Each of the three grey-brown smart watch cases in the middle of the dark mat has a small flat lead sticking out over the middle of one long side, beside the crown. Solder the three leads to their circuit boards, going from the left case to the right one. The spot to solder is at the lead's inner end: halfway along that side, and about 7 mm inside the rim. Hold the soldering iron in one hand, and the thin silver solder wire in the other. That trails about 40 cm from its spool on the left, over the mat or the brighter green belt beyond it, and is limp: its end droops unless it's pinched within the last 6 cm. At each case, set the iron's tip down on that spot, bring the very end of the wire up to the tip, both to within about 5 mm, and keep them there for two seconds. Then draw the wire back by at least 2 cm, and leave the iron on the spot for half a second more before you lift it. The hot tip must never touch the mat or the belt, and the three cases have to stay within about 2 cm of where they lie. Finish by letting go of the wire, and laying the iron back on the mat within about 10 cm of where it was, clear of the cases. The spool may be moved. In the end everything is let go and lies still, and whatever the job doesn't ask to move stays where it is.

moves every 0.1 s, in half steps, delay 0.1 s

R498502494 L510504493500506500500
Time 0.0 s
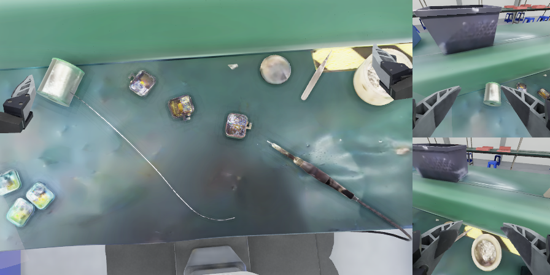C580 R569662317472558577594500535079e570650196 L420665307516560578598502479079e435649184

R495506490500496500500 L519506487498512502500
R495506488500494500500 L523508483498514502500
R497506490 L519504487500510502500
R497508488500496500494 L519506485498510502492
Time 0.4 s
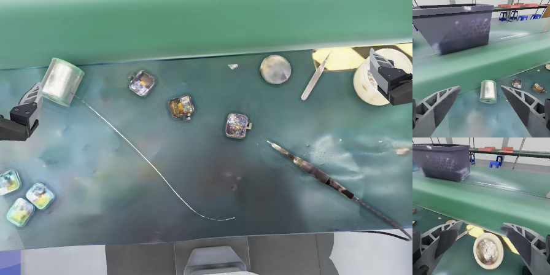C580 R568663315470558576593500537079e570649194 L423666304521561577596502472079e433647182

R495508486500494500494 L523506483498514502492
R495510484 L525508481498514502495
R495510484500496500500 L525508481498514500500
R493508484500494500500 L525508483500514500500
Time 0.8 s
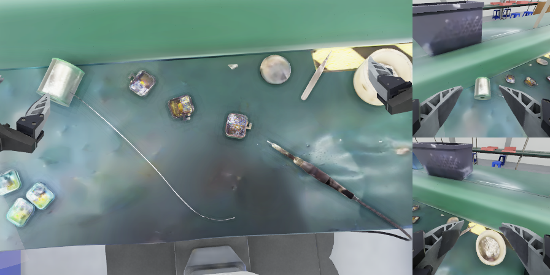C580 R567665312467558575592500540074e570648191 L428668301527562574593503463072e432645179

R495508486 L519508485500512502500
R495508486500494500494 L521510483498512502494
R493508484500492502494 L523508483498512502494
R495512482500494500500 L525508483498514502500
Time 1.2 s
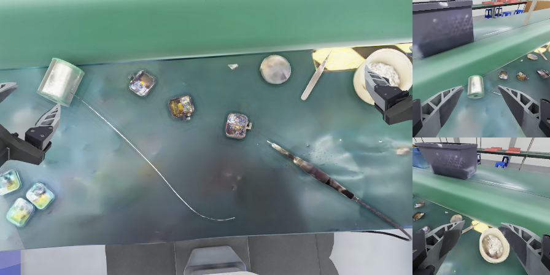C580 R565666310464557574590500544070e570647188 L432669298533562571589504455067e430643176

R495512482500494500500 L525508481498514502500
R493512480498494500500 L525508481498514502500
R495510484498496500500 L521506485498512500500
R495510484500494500495 L521508485498512500494
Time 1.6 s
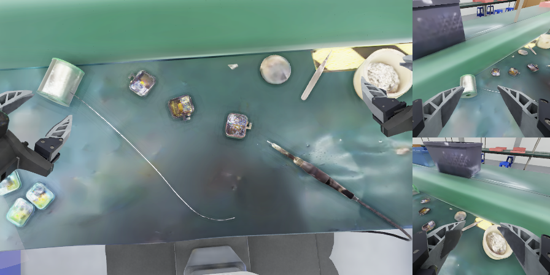C580 R564668306461557572588500548068e570645185 L437671294539563567584504447066e429641174

R493510482500494500495 L523508483498514502494
R495512480498494502500 L523510481498514502500
R493510482500494502500 L523508481500514502500
R495512482500494500500 L525508481498514502500
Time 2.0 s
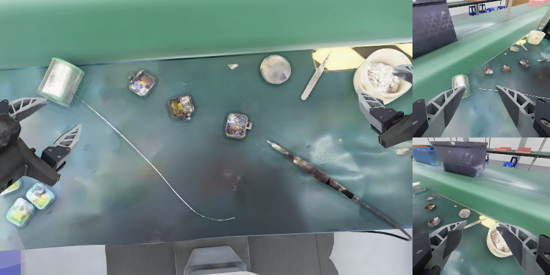C580 R562670303457557570585500553064e570643183 L441672291545564562579504439060e426639173

R495512484500494500500 L523508483498512502500
R495512484498494500495 L523506485500512502494
R495512484498494500495 L523508483498514500494
R495510484500494500500 L525508481498514500500
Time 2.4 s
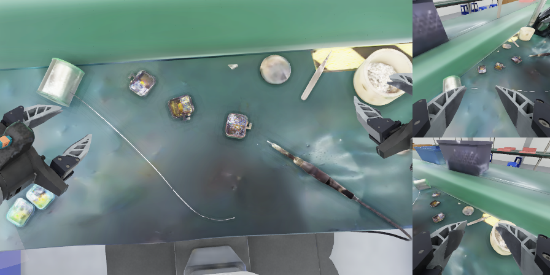C580 R561672300454557568583500556060e570641181 L446674288549565557573505432057e425637172

R493510482500494502500 L523510481498514502500
R493512482500494502500 L525508481498514502500
R497510486500494500500 L521506485498512502500
R497510486498494500494 L521506485498512502494
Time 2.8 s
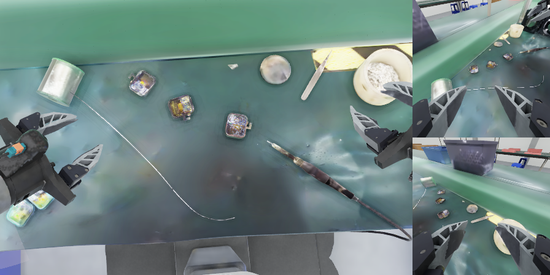C580 R559673296450556566580500560059e570640179 L450675285554567552566505425055e422635172

R495510484498494500495 L523506483500514502494
R495512482500492500500 L525508481500516500500
R493512482500492500500 L525508479498516500500
R495512484498494500500 L523510481498514502500
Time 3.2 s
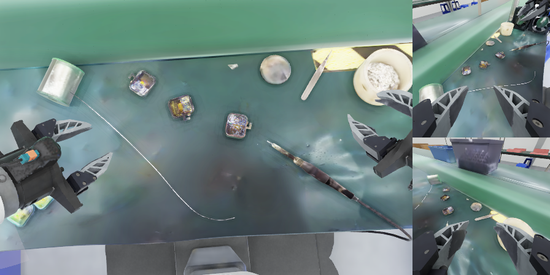C580 R558675293447556563576500565054e570639178 L455676281558567546558505419050e420634172

R495508488 L517508487498510502500
R493510486500494502494 L519506485498512500494
R491510483500492502494 L523508483498514502494
R493512484500492500500 L523510483498514502500
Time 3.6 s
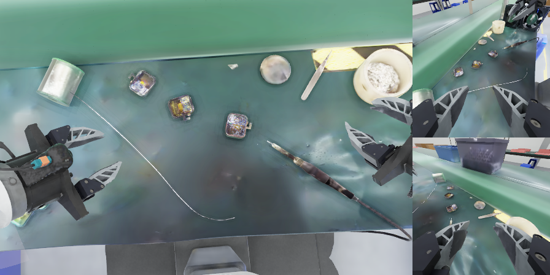C580 R557677291444556561574500568051e570637176 L459678278561569540551504414046e418633173

R493512484500492500500 L525508483500516502500
R493514482498492500500 L523508483500516502500
R495508488 L515504489498510500500
R495508488500496502500 L515506489498510500494
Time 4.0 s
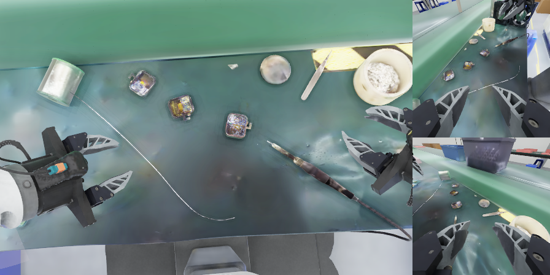C580 R555678288441556558570500572049e571636175 L464680275564570533542504409044e415633175

R491512483500494502500 L521508485498514502494
R491516479 L523510481498516502500
R491514479498496500500 L523508483500516502500
R491514481498494500500 L521510483498516502500
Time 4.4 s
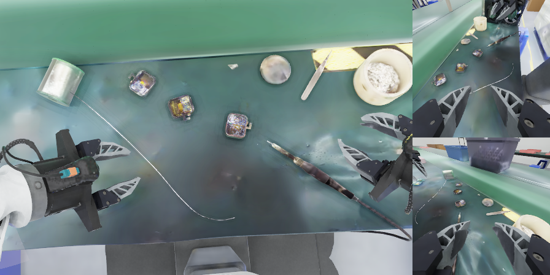C580 R554680285439556556567500574049e571635174 L467681272566571526533504406039e412632177

R491514481 L523510483498514502495
R493514482 L523510483500512502495
R493514482500498500500 L525508483500512500500
R493514484 L523508483498512500500
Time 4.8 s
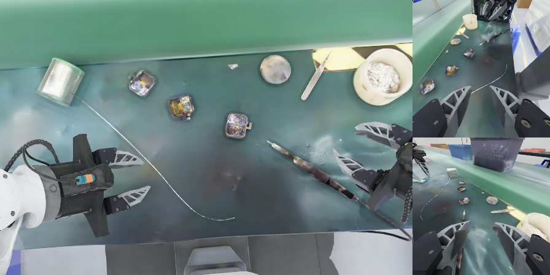C580 R552682281437556554565500576049e570634172 L472683268567572519524503403034e410632179

R493514482498498500500 L523508483498514502500
R493514484 L521510483500512502500
R493512486500496500500 L521510485500510500500
R495512486 L523510483498510500500e487498513
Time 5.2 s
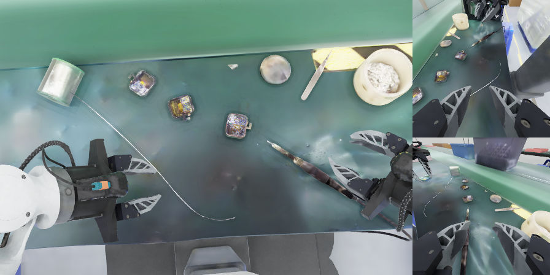C580 R551685278436556553564500577049e569632171 L477685265568572512515503401034e408633182

R495512486 L523510483498508502500e485498513
R495512486498498502500 L523510483500508502500
R495510486 L523510483500508500500
R495510486500498500500 L523510485500508500500
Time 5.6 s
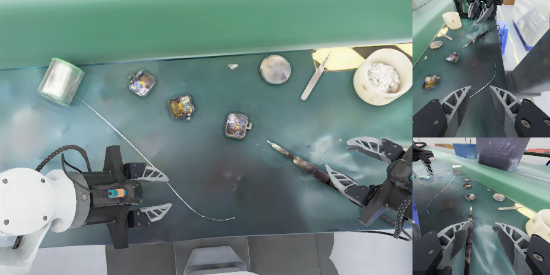C580 R550686276435556552563500578049e568631170 L481687261568573508509502400034e406633184

R493510488 L523510485500510500500
R495512488498498500500 L521510485498508500500
R496508492 L513506491
R496508492 L511506491500504500500
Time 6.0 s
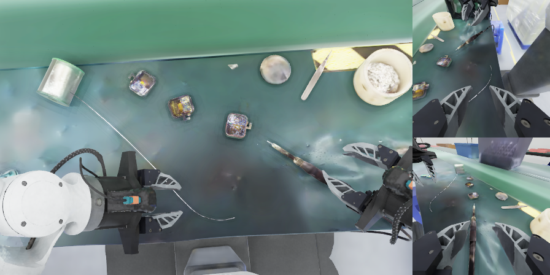C580 R549688274435556551562500579049e567630169 L485689259568573504504501400034e406634185

R497508490500498500500 L513508489500506502500
R497508490 L515508489498508502500
R496508492500498500500 L515508489498506500500
R496508492 L513508491500506500500
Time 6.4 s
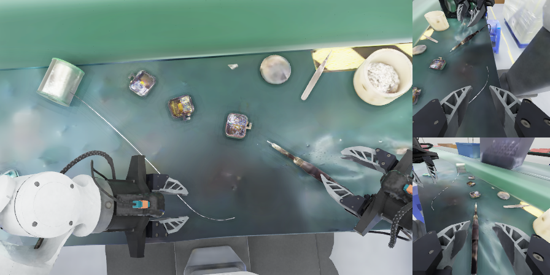C580 R548689272434556550561499580049e567630168 L488691257568574500500501400034e406635187

R496508492 L512506493
R496508494498498500500 L510506495500504500500
R498506494 L508506492
R498506494 L508504494500504500500
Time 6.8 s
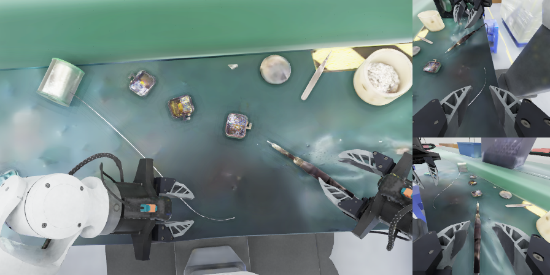C580 R548690271434556550560500580049e567630168 L490692255567574498497501400034e407636188

R496506494 L508504494
R496506494 L506504494500504500500
R498504496500498502500 L506504494
R498506496 L506504494500504502500
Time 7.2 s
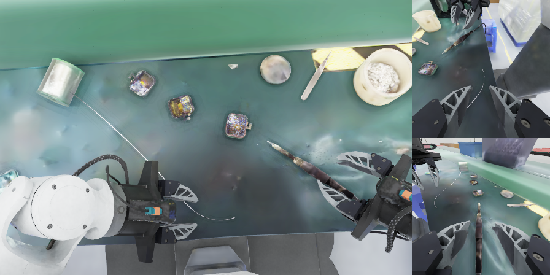C580 R547691270433556549559500581049e567629168 L492693254567574497495501400034e407636188

R498504496 L508506494
R498504496 L508504494498502500500
R498504496 L508504496498502500500
R498504496 L506504496500504500500
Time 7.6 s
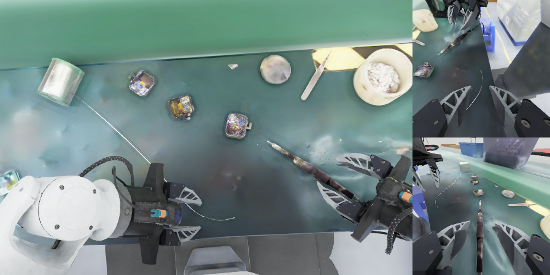C580 R547691270433556549558500581049e567629168 L493693253567574495492500400034e407637189

R498506496 L506504494e493500510
R498506496 L506504494
R498504496 L502504496
hold
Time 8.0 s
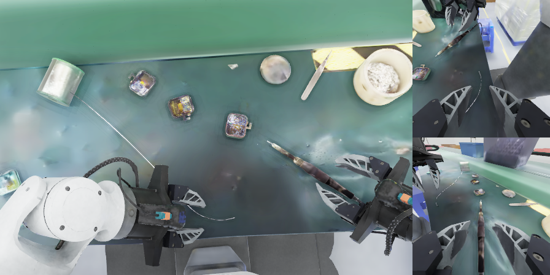C580 R547692269433556549558500581049e567629168 L494694252567574494491501400034e407637190

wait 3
R498504500500498500500 L500502502500502500500
R496506504 L502504502
R494506506 L504504502
R496504506 L504504500
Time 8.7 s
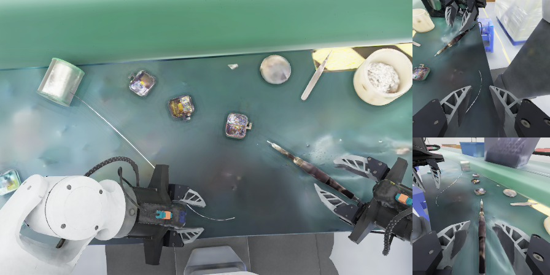C580 R546693269432556548558500582049e567630168 L494695252567574494490500400034e407638191

R496504504500500500495 L504504502
R496506506500498500495 L504504502
R494506506 L504504502
R496504504 L502502502
